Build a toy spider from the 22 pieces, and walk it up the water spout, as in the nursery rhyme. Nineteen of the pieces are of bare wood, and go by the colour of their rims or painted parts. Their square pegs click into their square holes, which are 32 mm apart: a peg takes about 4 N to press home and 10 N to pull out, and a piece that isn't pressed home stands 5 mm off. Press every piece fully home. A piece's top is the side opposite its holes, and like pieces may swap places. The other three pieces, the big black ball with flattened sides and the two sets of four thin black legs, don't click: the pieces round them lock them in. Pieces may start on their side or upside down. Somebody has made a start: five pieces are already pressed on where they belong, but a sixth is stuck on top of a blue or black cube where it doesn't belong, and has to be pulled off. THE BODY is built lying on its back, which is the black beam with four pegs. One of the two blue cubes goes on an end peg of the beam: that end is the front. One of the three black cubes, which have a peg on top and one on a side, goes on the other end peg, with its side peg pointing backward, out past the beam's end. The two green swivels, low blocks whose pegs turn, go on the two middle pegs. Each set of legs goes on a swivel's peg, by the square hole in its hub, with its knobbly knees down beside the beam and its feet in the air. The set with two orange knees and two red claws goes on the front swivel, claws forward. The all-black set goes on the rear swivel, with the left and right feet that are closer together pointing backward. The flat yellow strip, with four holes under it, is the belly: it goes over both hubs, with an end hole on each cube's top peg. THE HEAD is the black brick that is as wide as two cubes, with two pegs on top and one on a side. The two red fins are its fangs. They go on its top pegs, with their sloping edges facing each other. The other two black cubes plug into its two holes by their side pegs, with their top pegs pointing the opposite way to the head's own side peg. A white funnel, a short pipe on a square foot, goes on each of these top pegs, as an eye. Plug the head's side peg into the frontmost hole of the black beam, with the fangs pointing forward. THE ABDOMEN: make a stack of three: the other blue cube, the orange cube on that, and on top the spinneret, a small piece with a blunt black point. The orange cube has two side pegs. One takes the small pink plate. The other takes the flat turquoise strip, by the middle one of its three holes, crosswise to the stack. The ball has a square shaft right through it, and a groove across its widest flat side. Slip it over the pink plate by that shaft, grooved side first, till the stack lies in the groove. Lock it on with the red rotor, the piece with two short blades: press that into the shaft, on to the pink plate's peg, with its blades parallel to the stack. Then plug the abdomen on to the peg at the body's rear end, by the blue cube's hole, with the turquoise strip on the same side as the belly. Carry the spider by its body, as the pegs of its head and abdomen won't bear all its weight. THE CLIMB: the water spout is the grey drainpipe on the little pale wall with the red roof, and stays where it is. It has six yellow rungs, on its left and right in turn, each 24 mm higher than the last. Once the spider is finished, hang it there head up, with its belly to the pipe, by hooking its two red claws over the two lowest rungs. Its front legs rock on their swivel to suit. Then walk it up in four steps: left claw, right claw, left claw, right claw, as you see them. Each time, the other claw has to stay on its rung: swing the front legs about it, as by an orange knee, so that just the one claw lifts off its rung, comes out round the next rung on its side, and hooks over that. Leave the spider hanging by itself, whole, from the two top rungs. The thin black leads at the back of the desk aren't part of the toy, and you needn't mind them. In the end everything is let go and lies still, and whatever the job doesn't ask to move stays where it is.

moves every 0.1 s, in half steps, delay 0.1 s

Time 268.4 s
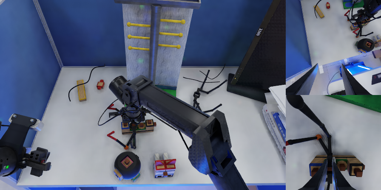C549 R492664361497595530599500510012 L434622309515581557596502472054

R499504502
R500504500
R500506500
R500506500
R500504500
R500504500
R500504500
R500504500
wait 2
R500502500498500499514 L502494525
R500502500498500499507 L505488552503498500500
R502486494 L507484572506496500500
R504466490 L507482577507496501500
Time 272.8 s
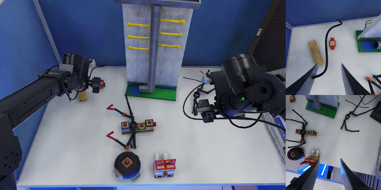C549 R551618336486588545598506519049 L448647395510573568599502484054

R543494444510494501500 L508548552506496500500
R540500445513492500500 L508550546506496500500
R534508445511492499500 L507538541508496499500
R526508454511494499500 L506528536507496501500
R515504473508494499500 L503514527506498500500
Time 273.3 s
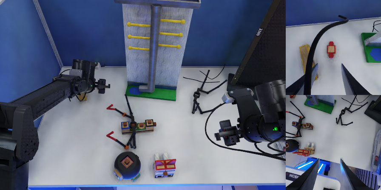C549 R562619322485584552598504522049 L450660405509571569599501486054

R510506479507494501500 L500508521
R507510480506494500500 L499506520
R507510480506496500500 L498508517
R506508484506496500500 L498506514
R503506487504496501500 L498502511
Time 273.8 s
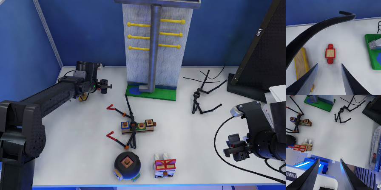C549 R566622315485582556597501524049 L451665409509571570599501486054

R501504490 L498500511
R502504491504496501500 L498500511
R502504491 L496500510
R502502491504498501500 L496500510
R498502496 L496498507
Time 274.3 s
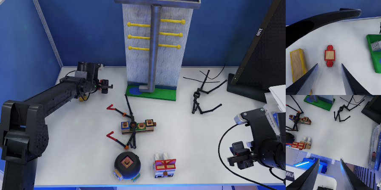C549 R567623313485581557597500524049 L452666411509571570599501486054

L498496506
R496498502 L496494505
R497498503 L496494505
R497498503 L496494505
R497498503 L496494505
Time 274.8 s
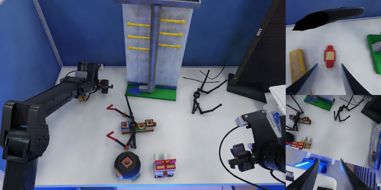C549 R567623312485580558597500525049 L451666411509571570599501486054

L497494503
L499496502
hold
hold
L501510511
L501518520
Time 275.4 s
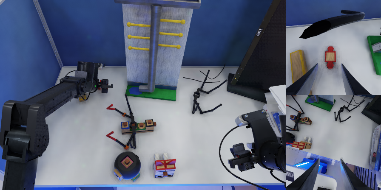C549 R567623312484580558597501525049 L451666413509569571599501487054

L501520514
L501520508
L502514510
L502516510
L501518508
